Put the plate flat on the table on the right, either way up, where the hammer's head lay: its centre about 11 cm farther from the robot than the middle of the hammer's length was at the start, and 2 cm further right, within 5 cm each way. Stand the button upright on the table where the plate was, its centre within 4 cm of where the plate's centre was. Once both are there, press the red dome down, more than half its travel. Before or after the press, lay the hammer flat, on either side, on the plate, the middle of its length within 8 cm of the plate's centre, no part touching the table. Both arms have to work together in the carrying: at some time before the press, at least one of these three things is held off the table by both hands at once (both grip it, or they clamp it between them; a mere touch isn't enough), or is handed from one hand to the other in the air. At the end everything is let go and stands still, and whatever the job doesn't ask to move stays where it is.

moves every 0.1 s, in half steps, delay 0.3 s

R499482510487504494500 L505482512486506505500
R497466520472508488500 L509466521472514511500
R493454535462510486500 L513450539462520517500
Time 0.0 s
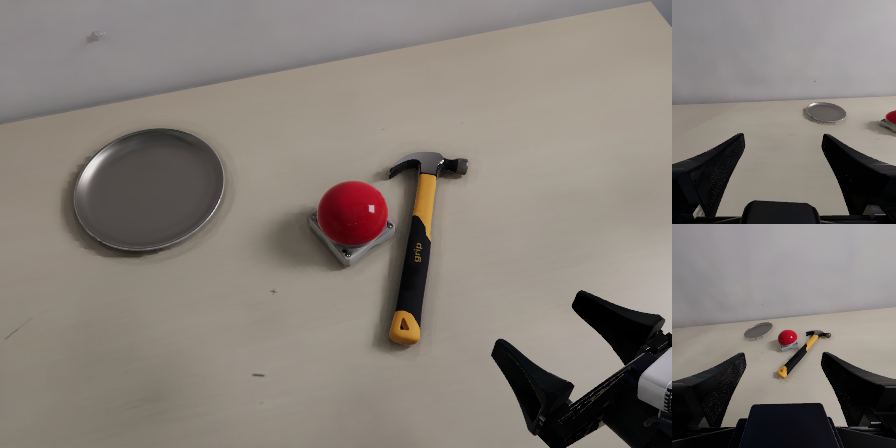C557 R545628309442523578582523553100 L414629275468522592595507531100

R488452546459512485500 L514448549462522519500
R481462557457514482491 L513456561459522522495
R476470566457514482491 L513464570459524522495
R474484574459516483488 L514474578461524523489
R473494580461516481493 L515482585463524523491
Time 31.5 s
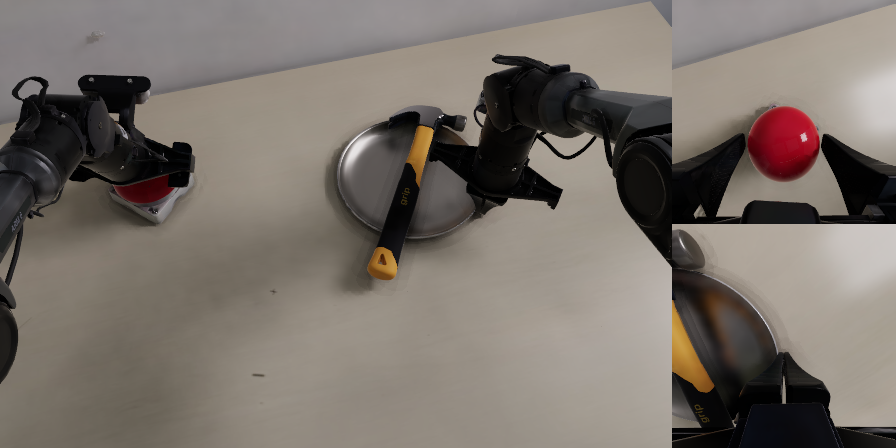C557 R550676370504600507590499456000 L438667376502591542600501495099

R494502500 L500520494
L500518494
L499514496
L499512498
L501508498
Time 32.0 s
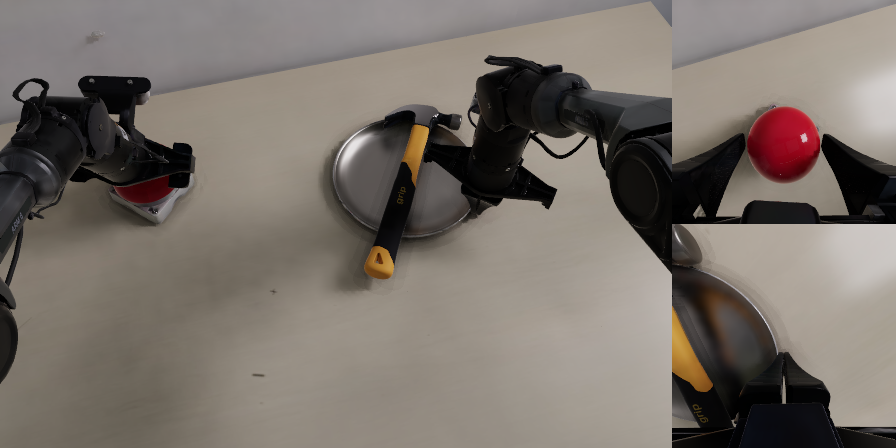C557 R548676370505600506590499456000 L438667376502591542600501495099

hold
hold
hold
hold
R517482492510500494500 L501472498498500499500
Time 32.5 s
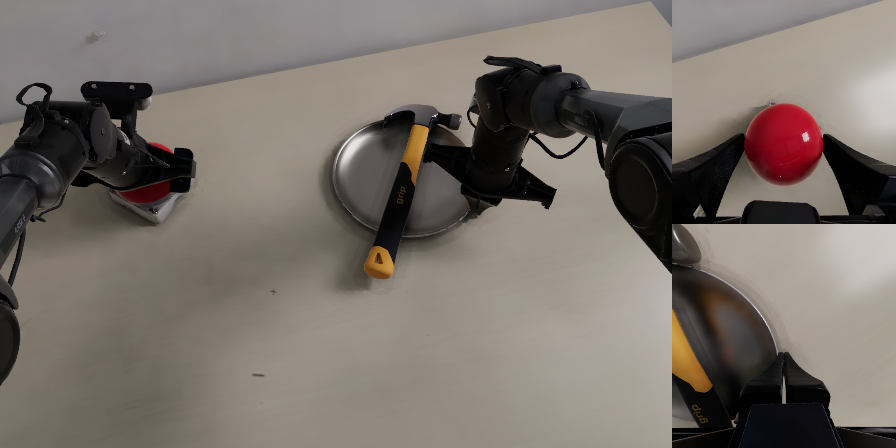C557 R548676370505600506590498456000 L438669375502591541600501495099

R533464484519500491500 L499444496496500501500
R543434480526500488500 L500420494494500500500
R545408485530502487500 L500402494494500500500
R537400491530500487500 L499422496
R533402492530500487500 L497452495
R522436494521500491500 L497478497
R514468495512502495540 L497488497500500500460
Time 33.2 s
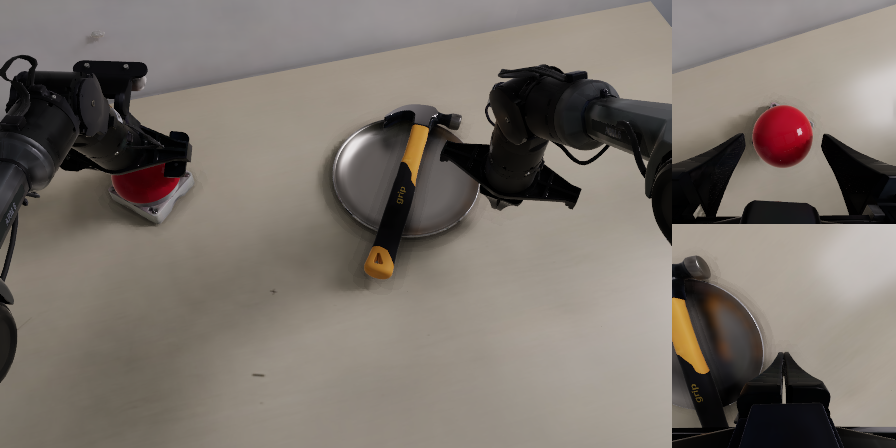C557 R554666367512598518590498456000 L438660375502592538600500494099

R509490496504502499540 L496488499502500501460
R507498496500500500540 L498488499502500501460
R505498497500500500520 L498488499500500500460
R505496497502500501506 L500494500500500500460
R505498497 L500496500500500500464
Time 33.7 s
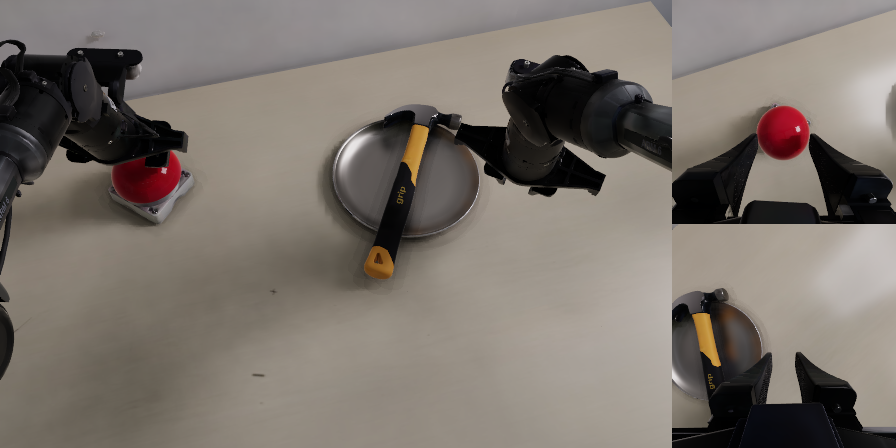C557 R557656366516594529590498456037 L438657374502593538600500494060

R504498499 L500498500500500500480
hold
hold
hold
hold
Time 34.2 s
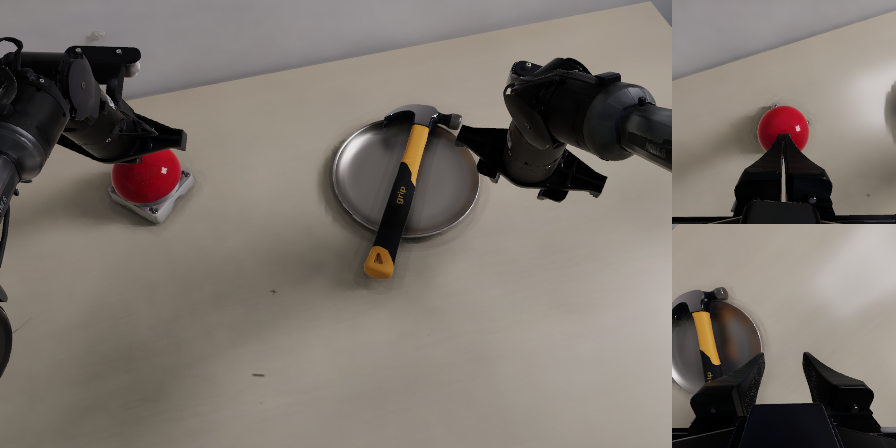C557 R557656366516594529590498456050 L438656374502593538600500494000

L499510502
L500522500
L499544487494500500500
L498562477487500501500
L497566472483500502500
L498560475485500502500
L498570470481500501500
L499578465477500502500
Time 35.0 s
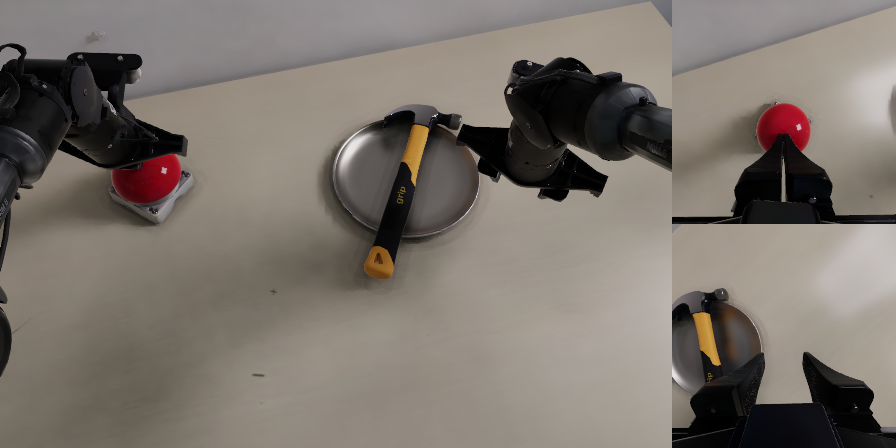C557 R557656366516594530590499456050 L438658373502593537600500495000

L498584460475500502500
L499590458475500502500
L499594458475500502500
L497596456472500503500
L498598454470500502500
L498598454470500502500
L498598452470500502500
L498596454470500502500
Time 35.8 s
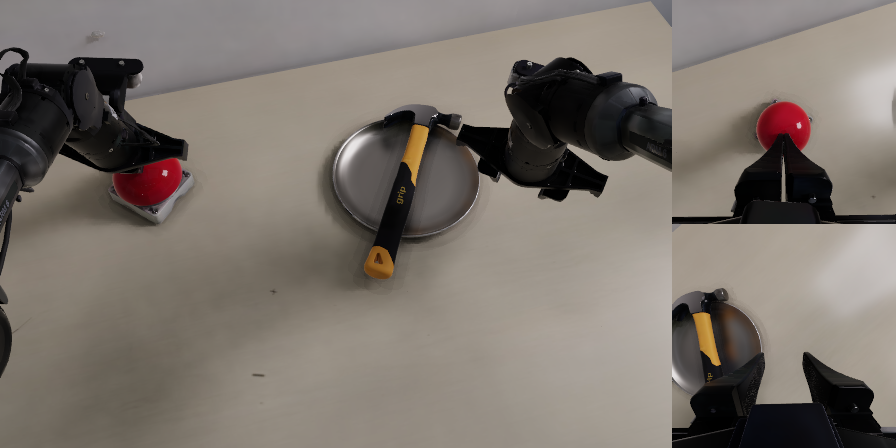C557 R557656366516594530590499456050 L438659373502593536600500495000

L498596454470500502500
L498596454470500502500
L498596454472500503500
L498596454472500503500
L498596454470500502500
L498596454470500502500
L498596454472500503500
L500562469481500501500
L500528485491500502500
L502496501500500500500
L502466515508500500500
L501446502515500500520
L499432489521500499520
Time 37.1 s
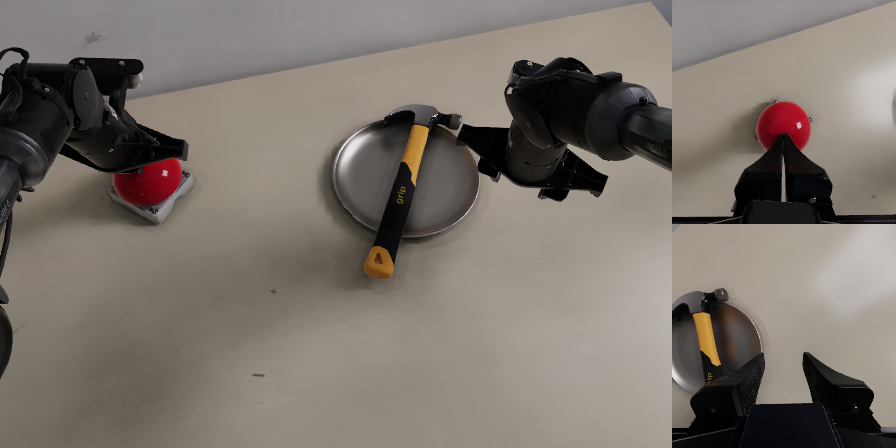C557 R557656366516594530590499456050 L438659373502593536600500495000

L498426462527500499534
L498428446532500498521
L496444437532500498531
L496454437532500498521
L498474460521500499510
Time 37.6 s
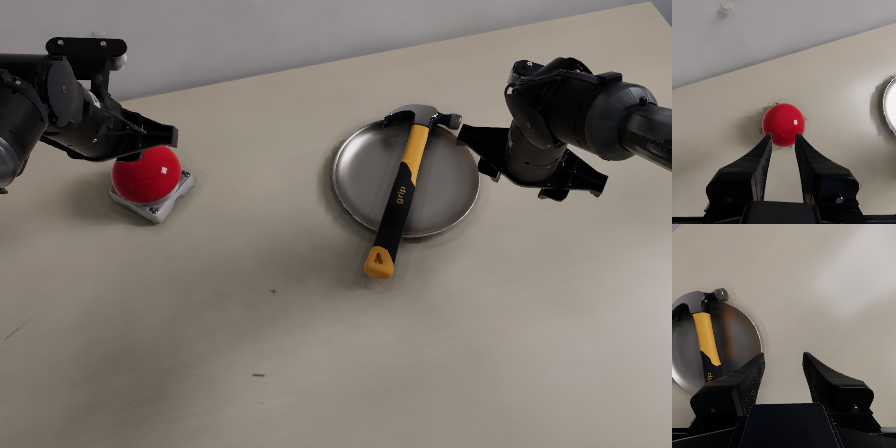C557 R557656366516594530590499456050 L437647369502589546600500495034

L498488483513500499500
hold
L500506500
L500508500
L500508500
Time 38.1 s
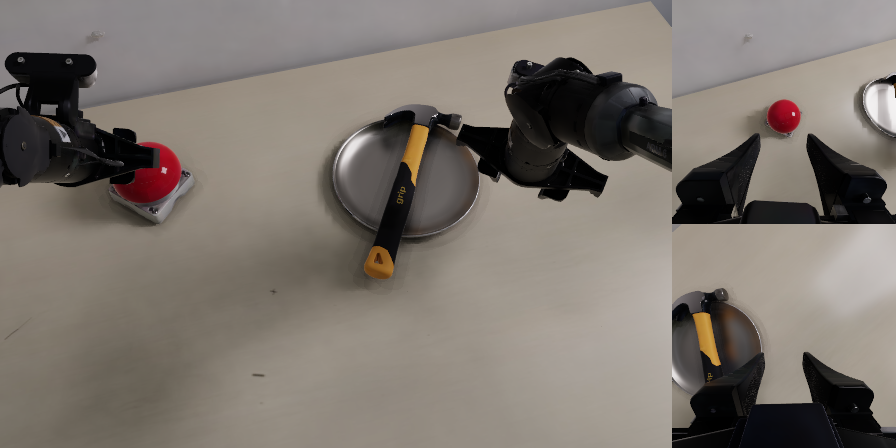C557 R557656366516594530590499456050 L437638360502581559600501495060

L500506500
hold
hold
hold
hold
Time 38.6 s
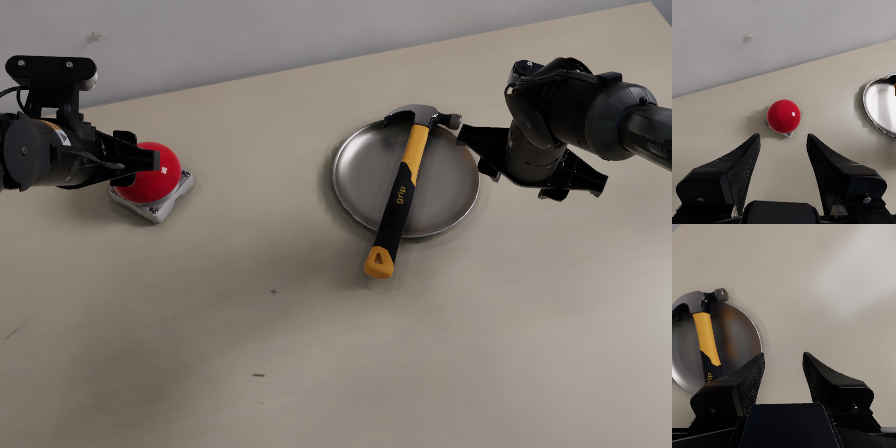C557 R557656366516594530590499456050 L437639360503581559600501495060

hold
hold
hold
hold
hold
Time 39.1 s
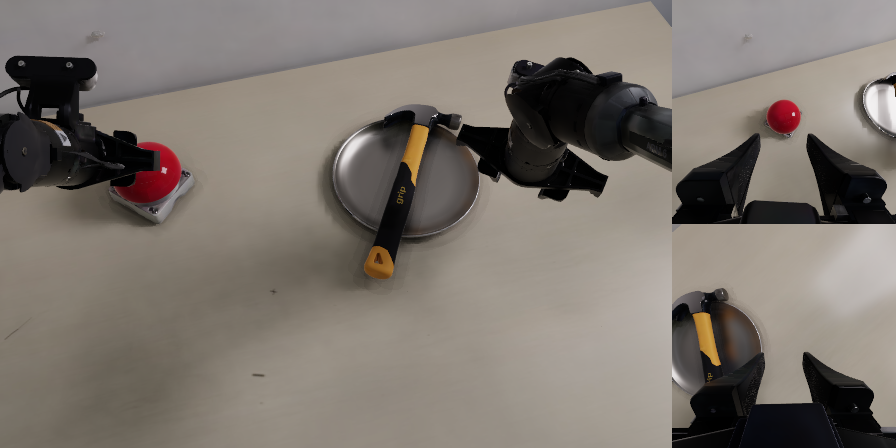C557 R557656366516594530590499456050 L437639360503580559600501495060

hold
hold
hold
hold
hold
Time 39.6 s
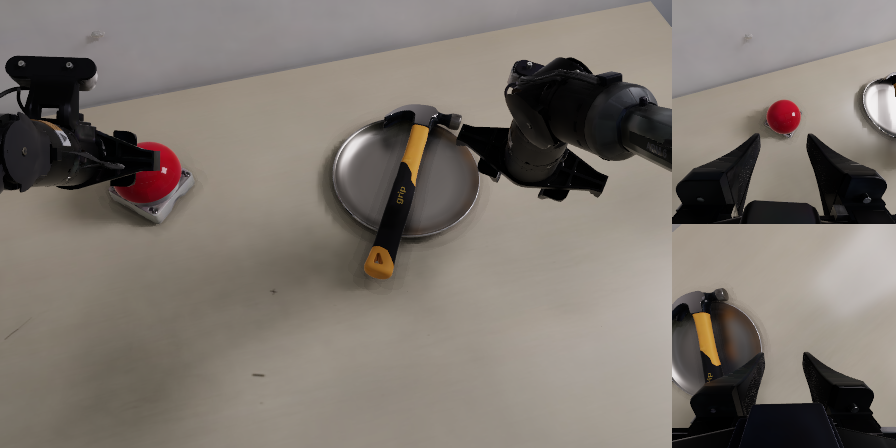C557 R557656366516594530590499456050 L437639360503580559600501495060

done
